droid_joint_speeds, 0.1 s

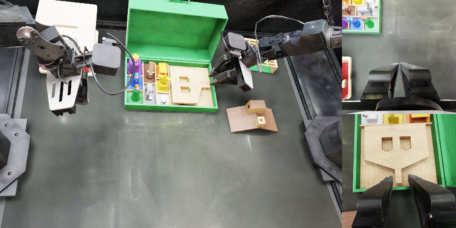R joints -41 6 40 71 24 -102, 206 -105 53, 2 65 -76, 100 -3 0, 22. L joints 22 -35 48 -7 57 26, 67 237 154, 0 -38 -93, -100 0 -1, 0. Camera -260 191 700, 46 -21 -86, -10 -98 19

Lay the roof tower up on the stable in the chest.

[-0.01, -0.02, 0.04, 0.01, 0.02, -0.05, 0.58, 0.00, 0.00, 0.00, 0.00, 0.00, 0.00, 1.00]
